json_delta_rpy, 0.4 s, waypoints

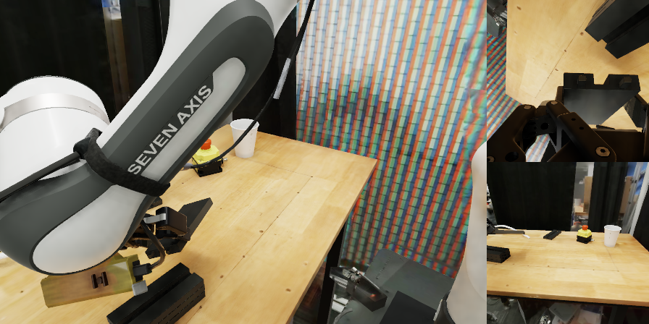R 433 213 138, 2 -71 -70, 79 44 -42, 64. Camera 66 455 508, 57 -67 -47, -76 -65 0

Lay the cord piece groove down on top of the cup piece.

{"arm": {"position": {"x": -4.8, "y": 73.6, "z": -40.3}, "rotation": {"roll": 6.2, "pitch": -25.1, "yaw": -29.4}, "grip": 0.50}}
